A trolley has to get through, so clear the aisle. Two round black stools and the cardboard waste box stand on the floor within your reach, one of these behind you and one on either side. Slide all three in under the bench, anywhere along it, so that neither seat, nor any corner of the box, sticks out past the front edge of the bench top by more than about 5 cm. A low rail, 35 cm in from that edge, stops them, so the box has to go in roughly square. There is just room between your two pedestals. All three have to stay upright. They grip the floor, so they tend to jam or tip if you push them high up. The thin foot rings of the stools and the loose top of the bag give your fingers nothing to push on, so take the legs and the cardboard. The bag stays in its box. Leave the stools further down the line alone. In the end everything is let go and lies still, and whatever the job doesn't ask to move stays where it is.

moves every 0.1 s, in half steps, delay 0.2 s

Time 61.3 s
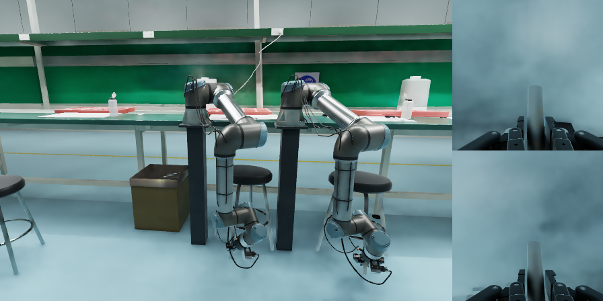C514 R678721534518580557404502527028 L507720564459569559410480461029

R509498537 L488504549502508500490
R509498541 L488504553502510500490
R507498536 L490504547502508500490
R507498538 L490504549502508502490
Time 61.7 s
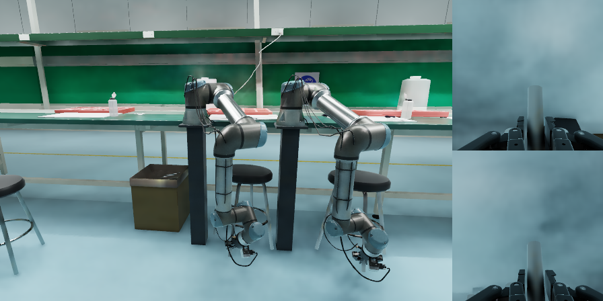C514 R678721537518580557404502527028 L507720568460569561409480463029

R507498542 L488504551502508502490
R507498546 L488504555502508502490
R505498540 L490504547502508502490
R505498542 L490504549502508500490
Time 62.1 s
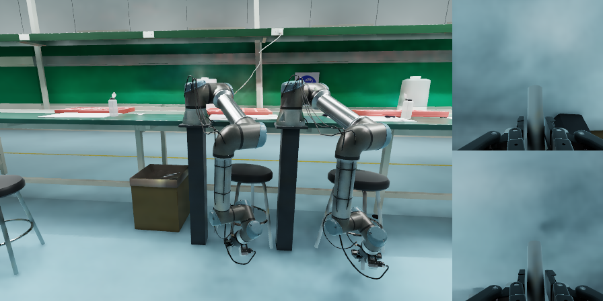C514 R679721542518580557404503527028 L506720573462569562408480467029

R505500544 L490504551502508500490
R506500546 L488504555502510500490
R505500538 L490504547502508500490
R505500540 L490504549502508502490
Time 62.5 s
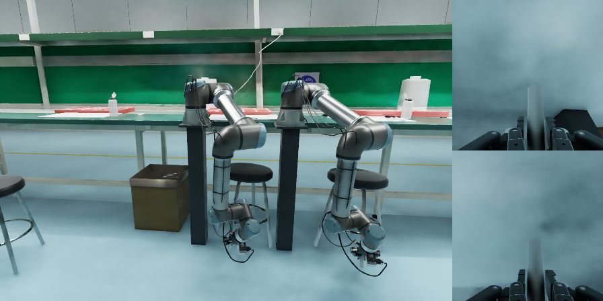C514 R680721546518580557404503527027 L505720578464568564407480469029

R505498544 L490502551502508502490
R500500500 L500500500500500500490
R500500500 L500500500
R498500496 L502500494
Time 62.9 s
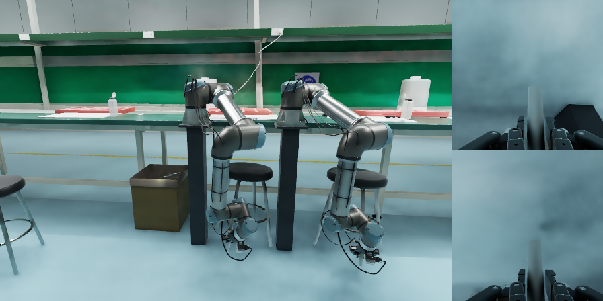C514 R680721549518580557404503527027 L504720582466568565406480472029

R500500494 L500500494
R500500494 L500502494
R500500496
hold
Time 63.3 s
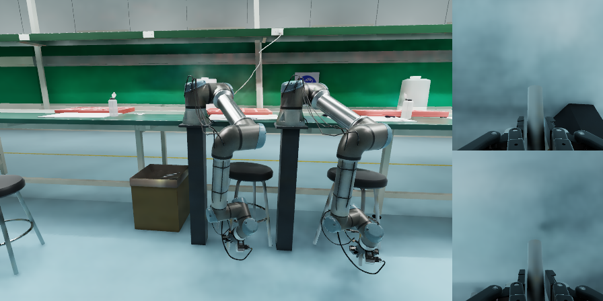C514 R680721550518580558404502527027 L505720582466568565406480472029

hold
hold
hold
L498502504
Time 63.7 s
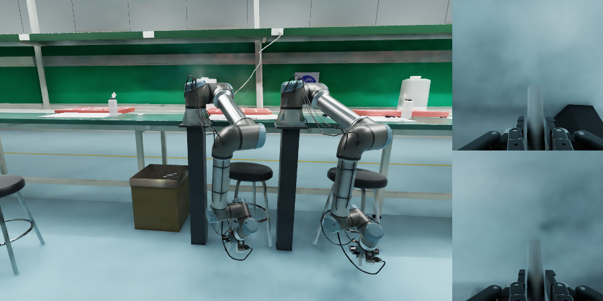C514 R680721549518580558404502527027 L505720581466568565406480472029

L498500504
L498500504
L498500504
L498500504
R502496502498500500490 L498498506500502500490
R502494504498500498490 L499498508
R503492510 L501496512
R503490516496500496490 L501496516500504498490
R504488524 L502496520
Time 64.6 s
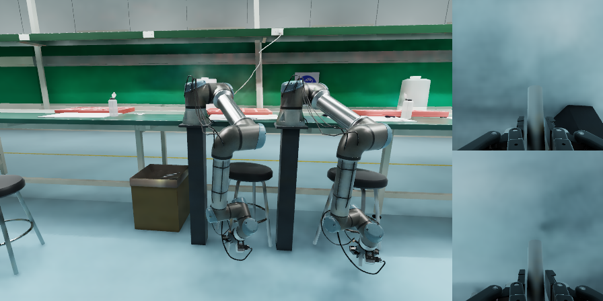C514 R680721549519580557404503527027 L504720582466568564406480472029

R504488532 L502498524498506498490
R505490534 L502498524498506498490
R505492536 L502498526498506498490
R505494536 L502500528500506500490
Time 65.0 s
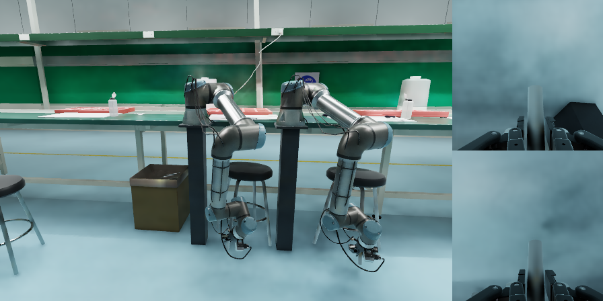C514 R680720551519581556404504527027 L504720584467569565406480473029

R505496536 L500500530500506500490
R505498536 L500500532500506500490
R505498536 L500500532500506500490
R503498538 L500500532500506500490
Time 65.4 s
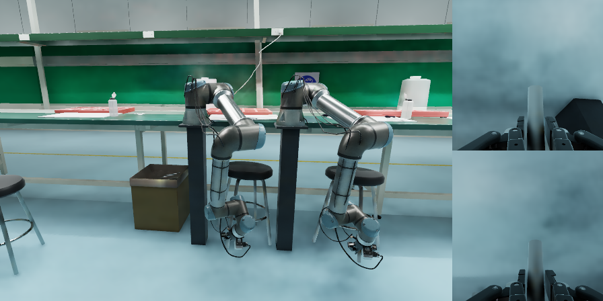C514 R681719555520581555404505527027 L504720588469569565405480476029

R503500540 L500500532500506500490
R501500542 L500500532502506500490
R501500544 L500500532502506500490
R501500544 L502500532502506500490
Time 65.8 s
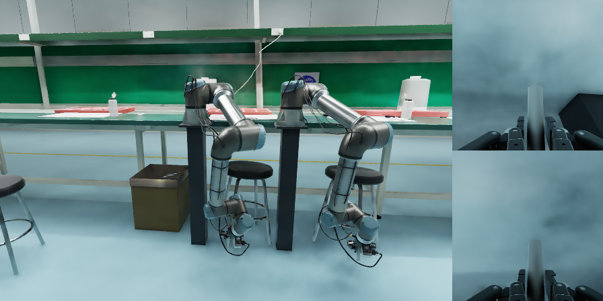C514 R682719558520581555404505527027 L504720592470569566405480478029

R501500544 L502500532500508500490
R501500542 L502500532500508500490
R501500542 L502500532500506500490
R501502542 L502500530500506500490
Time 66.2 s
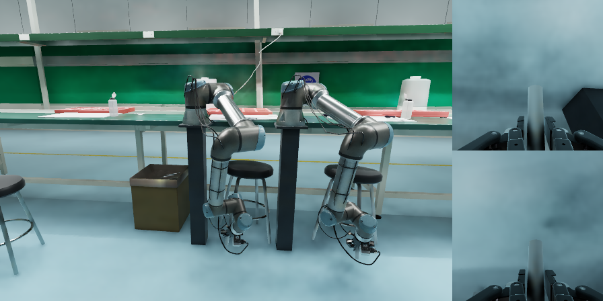C514 R682719562520581555404505527027 L504720596472568567404480480029

R501502542 L502500530500506500490
R501502542 L502500532500506500490
R501500542 L502500532502506500490
R501500542 L502500532502506500490
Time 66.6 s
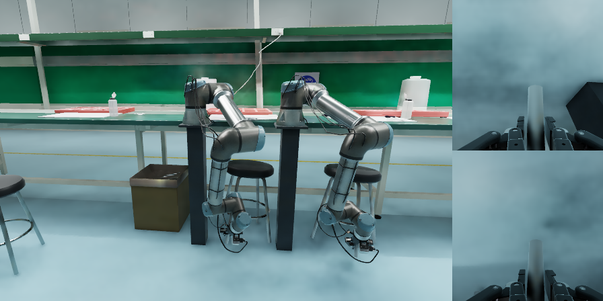C514 R682719565520581555404505527027 L504720599474568568404480483029

R501500542 L502500532502506500490
R501500542 L502500532500506500490
R501500542 L504500532500506500490
R501500542 L504500532500506500490
